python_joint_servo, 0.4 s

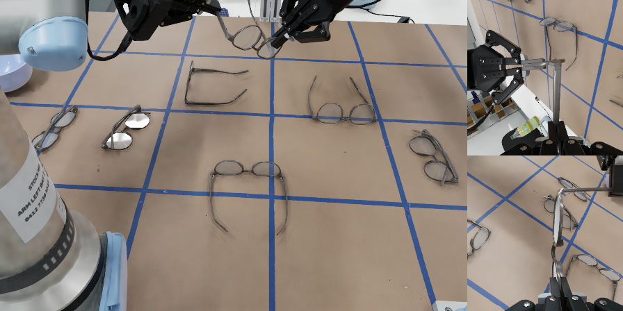R joints 96 -74 100 -114 -46 238, 523 5 206, -12 69 -71, 82 48 32, 4. L joints -79 -88 -133 -13 38 -199, 520 123 268, 50 -71 -50, 5 60 -80, 4. Camera -134 47 572, 69 4 -72, 6 -100 1
right.servo_j([1.681, -1.287, 1.752, -1.985, -0.799, 4.150])
right.gripper.move(0.004)
left.servo_j([-1.374, -1.541, -2.325, -0.224, 0.655, -3.473])
left.gripper.move(0.004)

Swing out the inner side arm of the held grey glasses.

right.servo_j([1.680, -1.284, 1.754, -1.987, -0.796, 4.169])
right.gripper.move(0.000)
left.servo_j([-1.345, -1.496, -2.346, -0.252, 0.644, -3.456])
left.gripper.move(0.019)
